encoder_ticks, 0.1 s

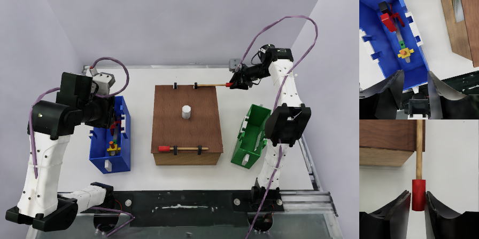R joints -2 122 126 -82 -52 -94, 451 -217 215, 17 78 -61, 96 0 27, 18. L joints -15 67 100 -84 1 0, 211 249 330, 61 -17 -78, -26 -96 0, 35. Camera -162 15 944, 51 -1 -86, -1 -100 0
2021,3435,3484,1117,1459,976,18,1877,2815,3188,1095,2054,2052,35

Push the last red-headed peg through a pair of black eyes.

2036,3451,3500,1119,1452,1000,0,1877,2815,3188,1095,2054,2052,36
